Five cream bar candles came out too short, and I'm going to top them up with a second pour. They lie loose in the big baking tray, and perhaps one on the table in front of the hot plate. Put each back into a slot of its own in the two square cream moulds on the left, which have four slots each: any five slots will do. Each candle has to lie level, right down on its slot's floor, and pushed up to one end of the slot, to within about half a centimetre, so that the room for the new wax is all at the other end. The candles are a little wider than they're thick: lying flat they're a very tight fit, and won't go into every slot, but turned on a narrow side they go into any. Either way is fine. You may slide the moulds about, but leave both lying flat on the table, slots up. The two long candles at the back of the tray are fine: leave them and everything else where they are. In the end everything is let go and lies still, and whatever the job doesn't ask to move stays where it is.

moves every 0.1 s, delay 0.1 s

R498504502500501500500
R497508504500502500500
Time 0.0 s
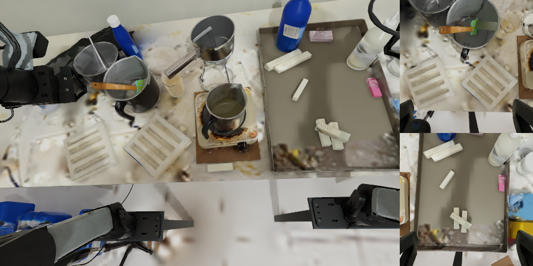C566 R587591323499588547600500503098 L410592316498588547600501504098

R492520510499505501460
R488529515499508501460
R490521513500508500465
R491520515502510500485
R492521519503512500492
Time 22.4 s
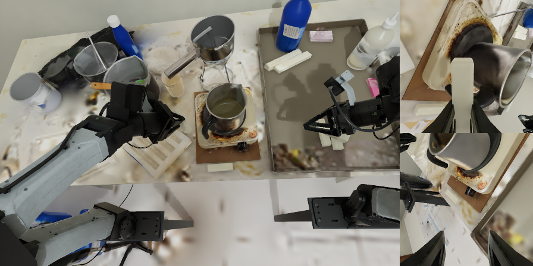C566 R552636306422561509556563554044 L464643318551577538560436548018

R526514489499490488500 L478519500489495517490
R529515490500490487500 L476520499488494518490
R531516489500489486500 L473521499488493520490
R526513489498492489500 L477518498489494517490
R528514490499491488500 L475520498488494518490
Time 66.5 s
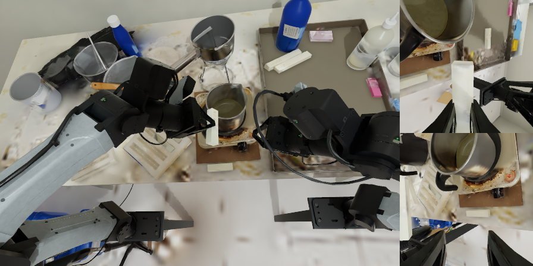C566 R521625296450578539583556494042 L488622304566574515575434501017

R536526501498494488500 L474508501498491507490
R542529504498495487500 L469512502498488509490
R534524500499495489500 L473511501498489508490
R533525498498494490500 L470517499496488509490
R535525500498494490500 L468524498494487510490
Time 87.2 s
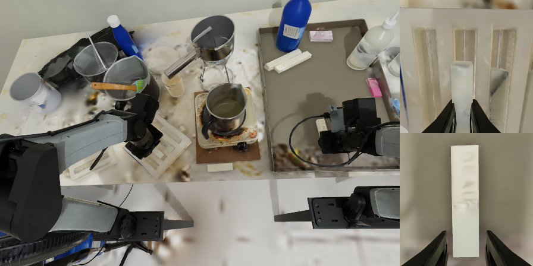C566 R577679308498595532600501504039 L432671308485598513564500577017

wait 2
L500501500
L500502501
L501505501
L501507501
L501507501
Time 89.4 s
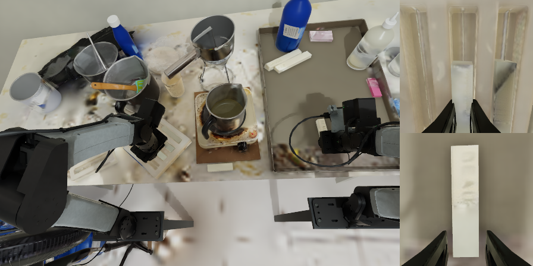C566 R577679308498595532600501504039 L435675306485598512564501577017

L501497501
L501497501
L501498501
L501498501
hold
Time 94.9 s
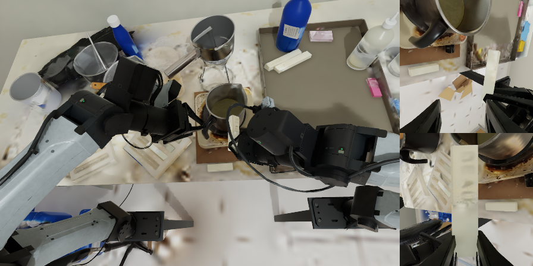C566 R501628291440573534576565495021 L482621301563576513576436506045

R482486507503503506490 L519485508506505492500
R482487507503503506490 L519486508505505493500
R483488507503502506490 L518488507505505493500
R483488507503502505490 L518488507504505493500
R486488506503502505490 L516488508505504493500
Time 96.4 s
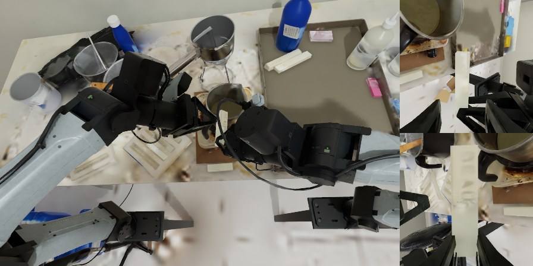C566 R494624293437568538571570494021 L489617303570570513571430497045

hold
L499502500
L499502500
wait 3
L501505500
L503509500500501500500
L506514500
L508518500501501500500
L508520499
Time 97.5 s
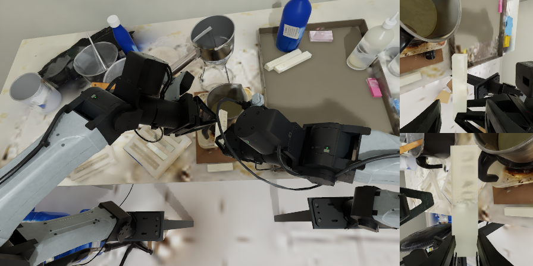C566 R494624293437568538571570494021 L490618303571570512570429495045

L507518500
L506514502
L505512502
L505513501
L504513501
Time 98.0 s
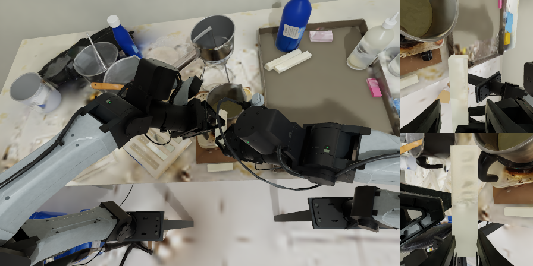C566 R494624293437568538571570494021 L494621303572569512570429492045

L503511501499498502500
L502509501499498502500
L500507501499498502500
L499506501499497501500
L498505502499497501500
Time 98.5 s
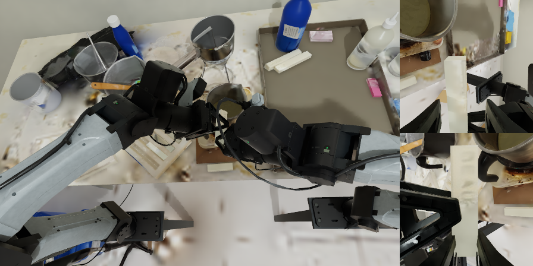C566 R494624293437568538571570494021 L495623303571569511570429492045

L498505501499497501500
L498505501499497501500
L498505500
L498505500
L499503499
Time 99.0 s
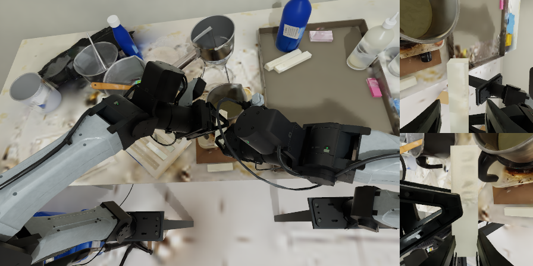C566 R494624293437568538571570494021 L495624303571570512571429494045

hold
hold
hold
hold
L499499500500501500463
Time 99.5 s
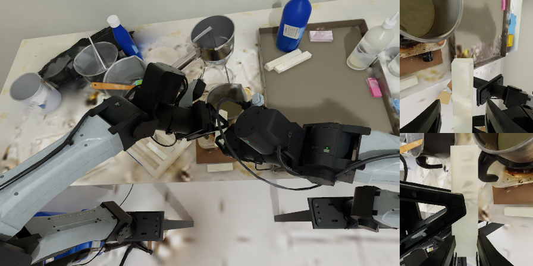C566 R494624293437568538571570494021 L495624303570570512571430495045

L500499500500501500463
L500499500500501500480
L500499499500501500491
L500499500500500500491
L500499500500501500491
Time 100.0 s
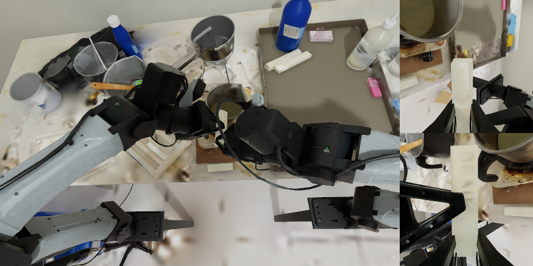C566 R494624293437568538571570494021 L495624303571570512571429495017

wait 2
R500500500500500500522
R500500500500500500522
R500500500500500500516
hold
L501498500
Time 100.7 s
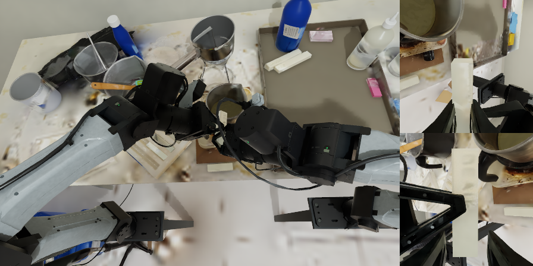C566 R494624293437568538571570494042 L495625303570570511571430494017

L501498501
R502498499 L501498501
R504496497500499499500 L501498501
R510491494501497499500 L501498501
R514485491501496498500
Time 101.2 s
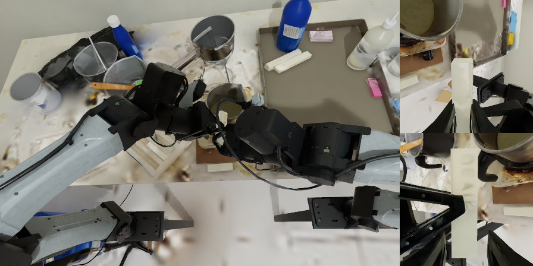C566 R494624293437568537572569494042 L495624303570570511571430494017

R518482489502493497500 L498497501
R519483489503490496500 L496496500500499501490
R516495490504486493500 L489491500500498501490
R513506492504483490500 L483487501500497502490
R508516495505480488500 L472490501499494505490
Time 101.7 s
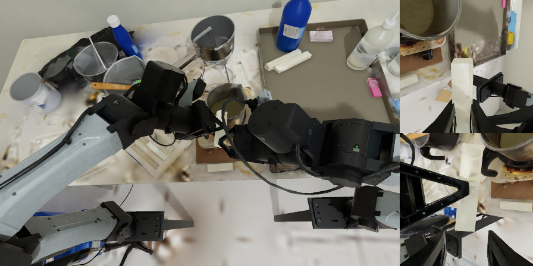C566 R499619289436570532575566506042 L494623303570571511572430496017

R504520496505477487500 L465493499498491507490
R500523497505476487500 L458505497497488510490
R499523497505475488500 L454516496495485513490
R499517496505480491500 L460520496496487512490
R499514496505480492500 L459528494494486514490
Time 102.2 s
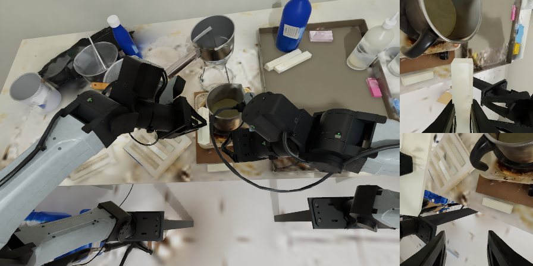C566 R500627289441578520580553529042 L482622304562576518577436506017

R499514497505480492500 L456533494492484515490
R500514499504483493500 L459530495493484514490
R501517499504482492500 L456530494493483515490
R501518498504481491500 L455530494493482515490
R500515498504483492500 L457528494494483514490
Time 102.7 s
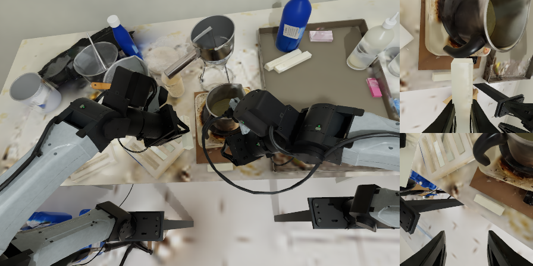C566 R499632289444582513576545546042 L470630304549584521582447521017

R500516498504482491500 L455530493493483515490
R502517498504482491500 L454531492493483516490
R502516499503483492500 L457528493494484515490
R503518498503483491500 L456529492493483515490
R503518498503482491500 L454530491493482516490
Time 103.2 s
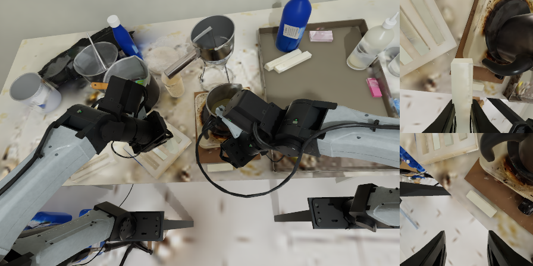C566 R498639289452587506568533565042 L456639304532592522583462540017

R502516498503483492500 L457528491493483514490
R502517498503482491500 L455530490493483516490
R503518498503482490500 L453530490492482516490
R503517498502484491500 L457529490492484515490
R504518497502483490500 L456533490492483516490
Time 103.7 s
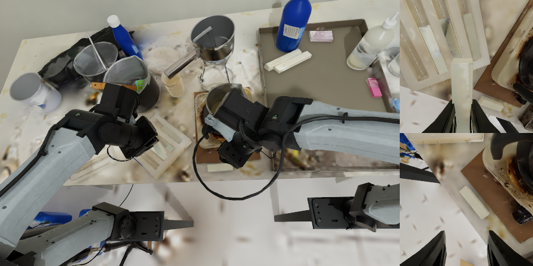C566 R497644290459591501557525578042 L443646303516596521579474556017

R505520497503481489500 L457535490493483517490
R505518497503483490500 L461532491494485515490
R506521498504482489500 L466535492494485515490
R506522497504480488500 L469538493495484515490
R505526497505477486500 L476537493495486514490
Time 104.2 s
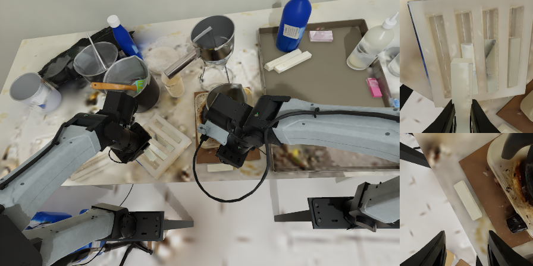C566 R496651291469595498540515590042 L432659302499599514571491570017

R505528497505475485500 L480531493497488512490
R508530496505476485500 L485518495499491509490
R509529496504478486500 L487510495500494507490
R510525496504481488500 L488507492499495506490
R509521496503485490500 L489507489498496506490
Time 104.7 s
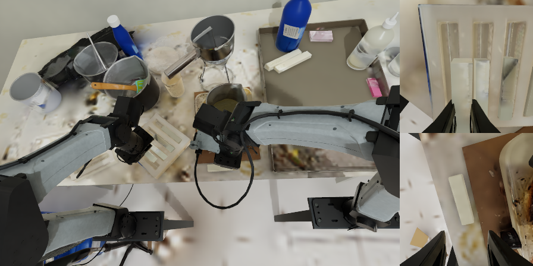C566 R496661291483599497516505599042 L429665303493599513565495576017

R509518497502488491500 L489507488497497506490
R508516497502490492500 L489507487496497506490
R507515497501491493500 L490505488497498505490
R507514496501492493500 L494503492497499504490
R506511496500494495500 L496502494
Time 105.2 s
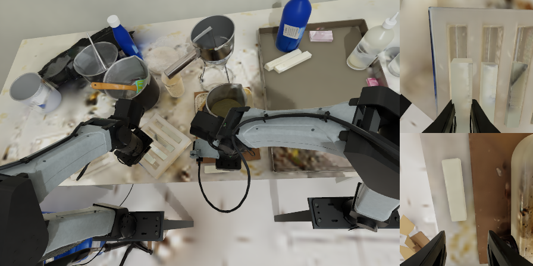C566 R497666291489599499504502600042 L427667301488599511563499577017

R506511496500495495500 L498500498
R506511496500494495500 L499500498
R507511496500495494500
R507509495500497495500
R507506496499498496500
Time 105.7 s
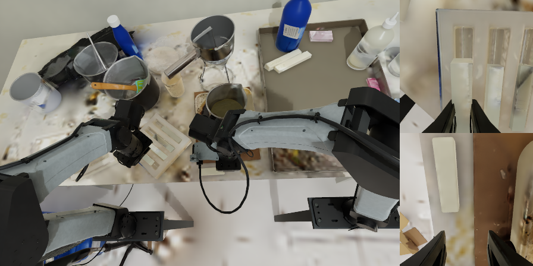C566 R497668291491600500499500600042 L426667301487599511563500578017

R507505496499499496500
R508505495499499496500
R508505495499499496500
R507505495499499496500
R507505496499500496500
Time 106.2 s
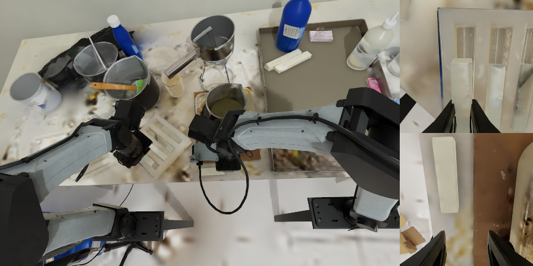C566 R496668291492600500498499600042 L426667300487599510563500578017

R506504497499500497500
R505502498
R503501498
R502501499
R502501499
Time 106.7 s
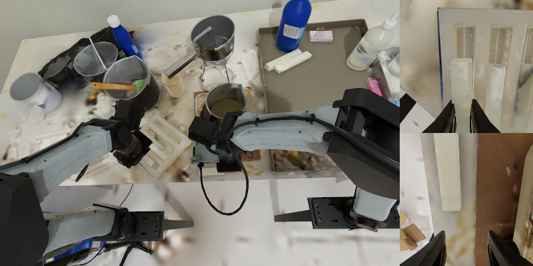C566 R498669290494600500497500600042 L426667300487599510563500578017

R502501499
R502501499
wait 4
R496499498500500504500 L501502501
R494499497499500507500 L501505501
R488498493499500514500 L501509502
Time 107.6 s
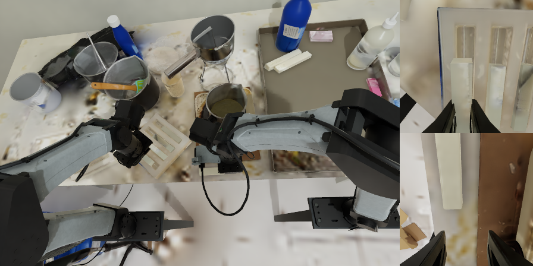C566 R499671289495600499497501600042 L426667300487599509563501578017

R481493492499499520500 L501511502
R476488494500499522500 L500511501
R472487496501500522500 L500509500
R472489498501500520500 L500507499
R475492497500500518500 L500506499
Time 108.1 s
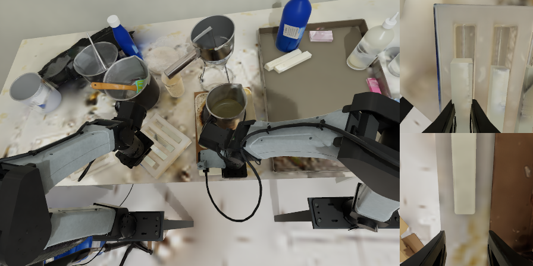C566 R498673286481598498496501600042 L426670301487599509563501578017

R478491499500500516500 L500505498
R480491500500500513500 L499505497
R481491502500500511500 L499504497
R483491502500500510500 L500504497
R486492501500501508500 L500503498
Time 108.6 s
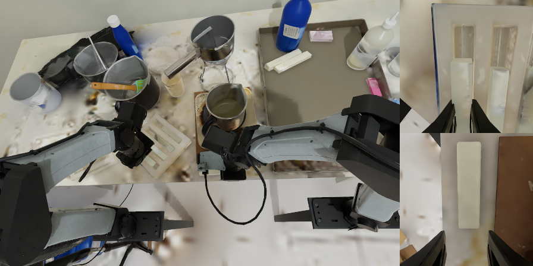C566 R495674285473596498496501600042 L426671300487599509563501578017

R489492500500501506500
R490492501500501506500
R490492501500500506500
R491492501500500506500
R492492501500500505500
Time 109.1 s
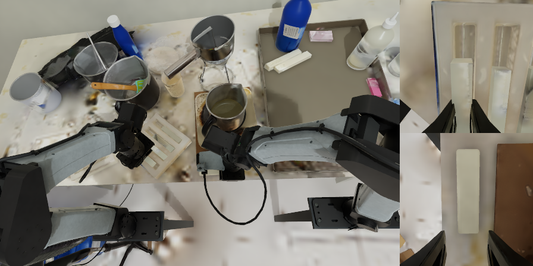C566 R494674285471596498496501600042 L426671300487599510563500578017

R494492501500500504500
R496494501
R498496501
hold
hold
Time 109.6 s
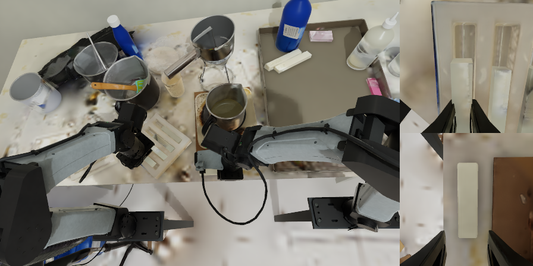C566 R492672285467594498496501600042 L426671300487599510563501578017

hold
R500502501 L500501500
R499503501 L501503501
R498506501500501499500 L501506501
R498509501 L501507501
R498509502 L501506501
R500513502 L501504501
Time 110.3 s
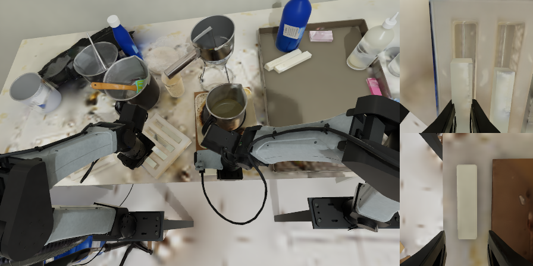C566 R492672286466594498496501600042 L426673300487599509563501577017

R501516501 L502503501
R502517500 L502503500
R503520500499500497500 L503502499
R504521500499500497500 L504501499
R505520499499500497500 L504500499
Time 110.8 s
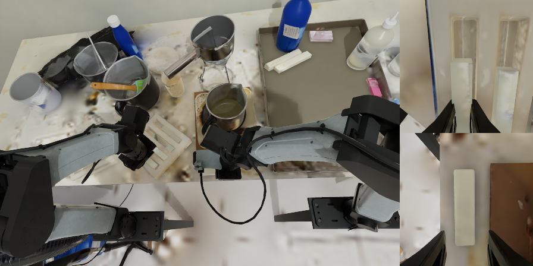C566 R490674286465594499497500600042 L427674300487599509564501577017

R505519498499500497500 L505500498
R504518498499500497500 L506499497
R503516499499500497500 L504499497502497499490
R504515499499500497500 L503498498502497499490
R505514499499500497500 L504497499502497499490
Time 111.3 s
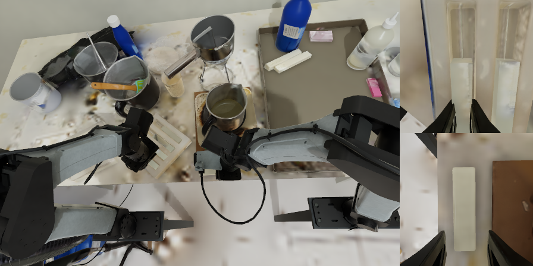C566 R491676286465594499497500600042 L429675299487599509564501576017

R505513499499500496500 L504497500502498499490
R505513498499500496500 L504497500
R505513498499500496500 L503497500501498499490
R505511499499500497500 L503497500
R503506500 L503497500501498498490
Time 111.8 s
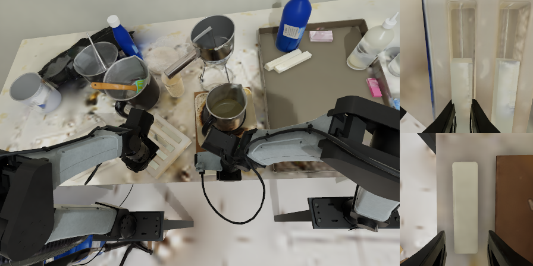C566 R492679286467594498497501600042 L429675298486599510564501577017

R501502501 L503497500501498498490
L503498500
L503498500
L502499500
hold
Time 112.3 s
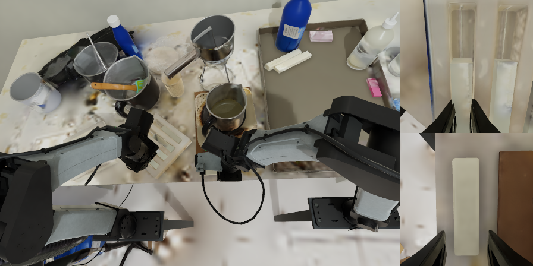C566 R492679286467594498497501600042 L429674299486598511563500578017

hold
R500500500500500500467 L501500499500500500514
R501500500500500500467 L501500499500500500514
R500500500500500500483 L501500500500500500511
R501500500500500499489 L497500500
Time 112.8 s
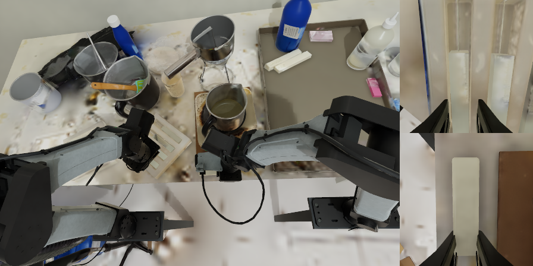C566 R491679286467594498497501600021 L431674298489599511563498578030

R501500499500500499489 L496500500
R501500500500500499489 L496500500
L496500501
L496500501
R500497500 L497499501
R500494500 L498497501
R498486501499501500490 L498493501500501501500
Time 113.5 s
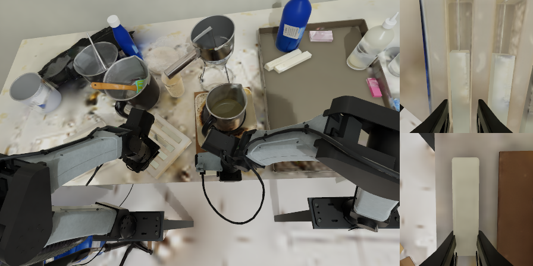C566 R492679286467594498497501600021 L430674298488599511563499578030

R497478502499502500490 L499489501
R495468503499503502490 L501482503502502499500
R492459503499504504490 L502476505502503498500
R491453504499508507490 L506472506503505496517
R491452504498511509490 L509471505502506495517
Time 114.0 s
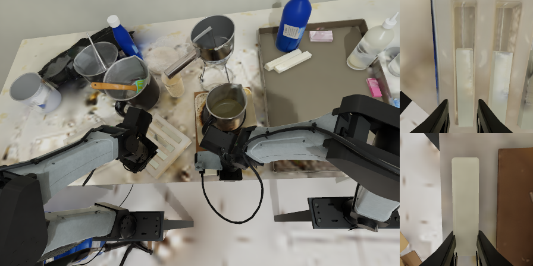C566 R492673285469595497499503600021 L430668298488599512564498577037

R497456502495516510490 L515472503502508493509
R501459501493520511490 L520472503502510491500
R505461500491524512490 L527471503503513489500
R508465498490525512490 L531470504503515487500
R508466498489525513490 L535469504504516486500
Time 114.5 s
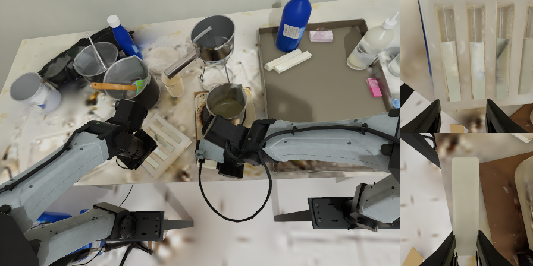C566 R494661286460592500521510597021 L436658299498598517571490570046

R506466499489526513490 L535468505504517486500
R505465500489526514490 L536468504505517485500
R504464500490526515490 L537468505505517485500
R505464500490526515490 L537467505505517485500
R505464500490526515490 L538466506506517485500
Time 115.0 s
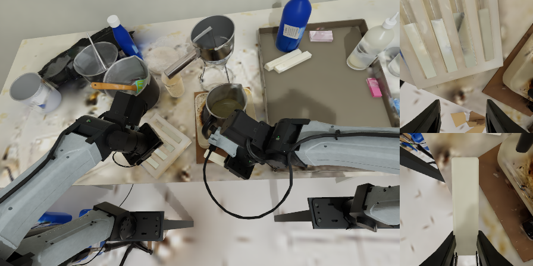C566 R499651285451587503548524585021 L447648300515597520580476556046

R504464503490526515490 L538465506506517484500
R505465504490526515490 L538465506507518484500
R506467507490527514490 L538464506507518484500
R507468508491527513490 L539463506507518484500
R507468512491527513490 L539462505507518484500
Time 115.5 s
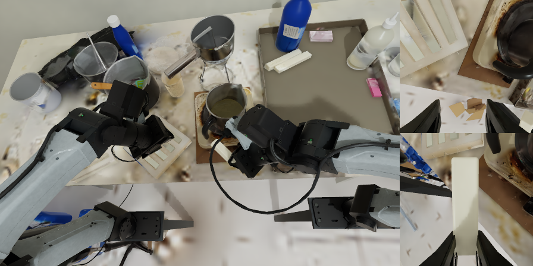C566 R501641285441580510566541563021 L458638302532592522584462539046

R507469514491527513490 L539462505507518483500
R508469516492527513490 L539464505507518483500
R508469515492527512490 L539464505507518484500
R503470514492527513490 L541465505507519484500
R499470514493526513490 L542466505507518483500
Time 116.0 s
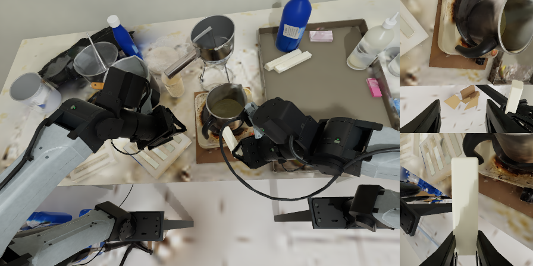C566 R504633289438576519577554535021 L469627303549585520582447522046

R496474513496520511490 L533473505506514486500
R489473512497519511490 L532476505507513487500
R483471511498518512490 L531477506507512487500
R479471510499517513490 L533477507508512487500
R482475510500514511490 L527479509508510488500
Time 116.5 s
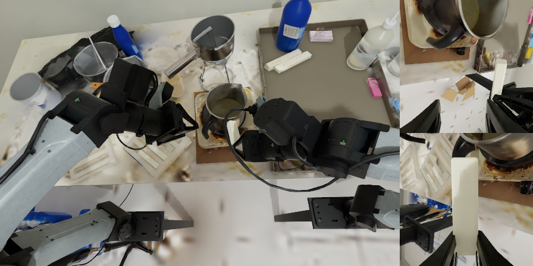C566 R503631291439575526579560512021 L478622302559580514579440511046

R483477511501513511490 L525480508507509489500
R482475511502512511490 L523481508507508490500
R480474511502511511490 L524481508507508490500
R480474510503511511490 L523482508507507490500
R482475510503510511490 L521482508507507490500
